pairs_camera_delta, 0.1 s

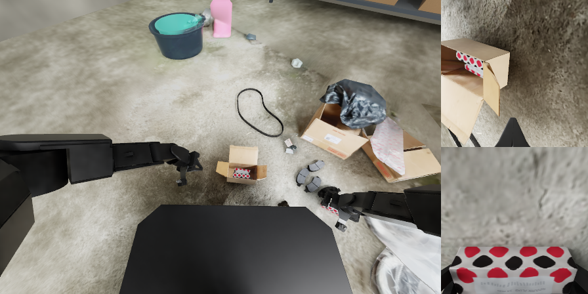R 527 286 694, 6 46 89, -85 -44 29, 87. L -89 96 665, 59 44 67, -80 28 52, 0. Base. Camera 773, -2 -52 -86

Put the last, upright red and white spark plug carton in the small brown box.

R: position x=+0 y=+2 z=-14 rotation rx=-1.0 ry=+0.5 rz=+0.2 grip=-2 | L: position x=+0 y=+0 z=+0 rotation rx=+0.0 ry=+0.0 rz=-0.1 | base forward=+0 left=+0 turn_left=+0.0
